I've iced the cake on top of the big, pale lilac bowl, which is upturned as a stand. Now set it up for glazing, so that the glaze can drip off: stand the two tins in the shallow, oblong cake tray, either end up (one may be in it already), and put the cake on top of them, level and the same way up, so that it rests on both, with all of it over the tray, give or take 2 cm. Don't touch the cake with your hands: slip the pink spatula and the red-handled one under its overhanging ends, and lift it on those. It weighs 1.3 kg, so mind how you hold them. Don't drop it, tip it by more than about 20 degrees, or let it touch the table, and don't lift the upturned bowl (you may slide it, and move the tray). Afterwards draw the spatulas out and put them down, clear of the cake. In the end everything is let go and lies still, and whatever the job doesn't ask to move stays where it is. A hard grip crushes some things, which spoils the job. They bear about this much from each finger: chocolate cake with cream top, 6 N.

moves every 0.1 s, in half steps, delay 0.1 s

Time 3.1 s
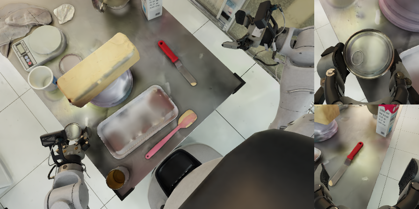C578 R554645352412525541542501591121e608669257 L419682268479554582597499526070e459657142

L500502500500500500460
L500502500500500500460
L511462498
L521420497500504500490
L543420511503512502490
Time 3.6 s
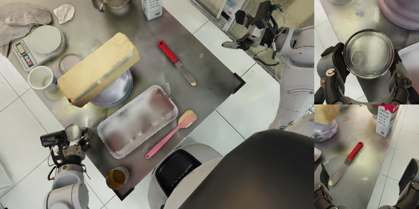C578 R554645352412525541542501591121e608669257 L421679267480556580597498525070e459657142

L556448520504516505490
L566474519502516501490
L568476520504518501490
L570478522504518501490
L574480522503520499490
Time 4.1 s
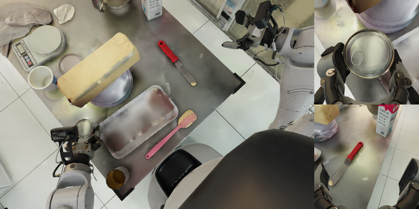C578 R554645352412525541542501591121e608669257 L435671270490555583599499512070e457657143

L547482516502512501490
L546482518503512502490
L561484521504516501490
L577484524504520501490
L547486516503512499490
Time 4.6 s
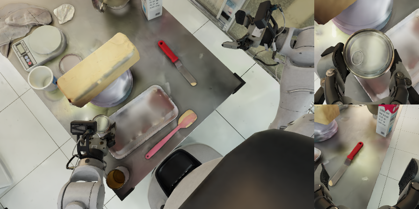C578 R554645352412525541542501591121e608669257 L450669274502555583600499499070e457658146

L545490520503512499490
L557494526503516502490
L574498529503518499490
L545494520503510499490
L542498523503512499490
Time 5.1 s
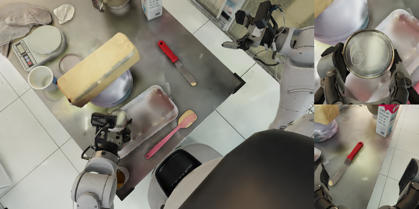C578 R554645352412525541542501591121e608669257 L464670278512555583599499486070e457660151

L554502528502516501490
L566502531503516499490
L543498521503510499490
L536498519503510499490
L533496519504510501490
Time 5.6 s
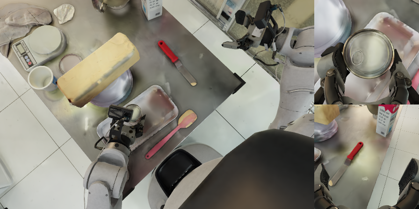C578 R554645352412525541542501591121e608669257 L476672283521556580597499476070e458662157

L535496520504508501490
L528494516503506499490
L525494514503506499490
L518494512
L515494510503504499490
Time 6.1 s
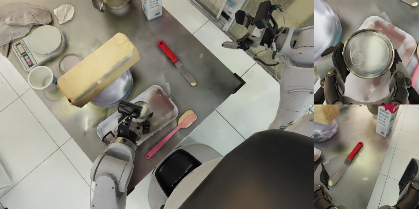C578 R554645352412525541542501591121e608669257 L483673286525555579595499470070e459663161

L512492510
L512492510503504499490
L515490510
L513490509503504499490
L507492507
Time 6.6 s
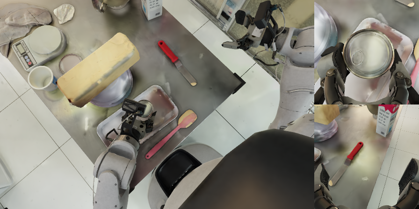C578 R554645352412525541542501591121e608669257 L486674287528555579594499467070e460663163

L501492506
L502490504
L502490504
L502490504
L502490504
L502492504
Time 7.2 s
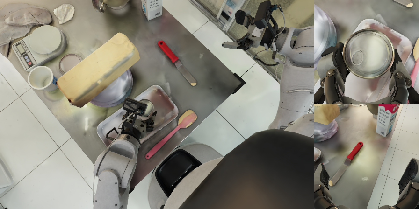C578 R554645352412525541542501591121e608669257 L486674288528555578594499466070e460663163

L501496503
hold
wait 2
L500516500
L500532500
L499544497
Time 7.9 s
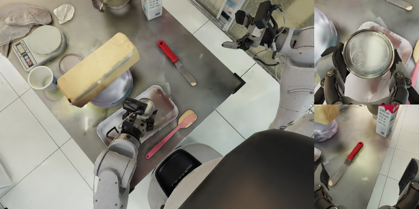C578 R554645352412525541542501591121e608669257 L486674289529554580594500466070e460663163

L499542497
L499530497
L501524496
L501516496498500499529
L501512496498500499529
